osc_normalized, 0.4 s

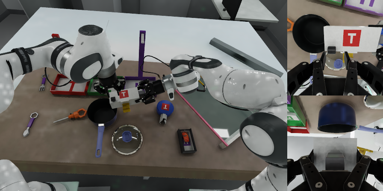R 472 29 175, -22 90 -37, -97 -24 0, 73. L 422 131 250, 4 -8 -100, 25 -96 8, 44. Camera 5 0 851, 57 -2 -82, 4 -100 5

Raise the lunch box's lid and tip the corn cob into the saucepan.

[0.000, 0.000, 0.000, 0.000, 0.000, 0.000, 0.24, 0.000, 0.001, -0.102, 0.002, 0.000, 0.004, 0.00]
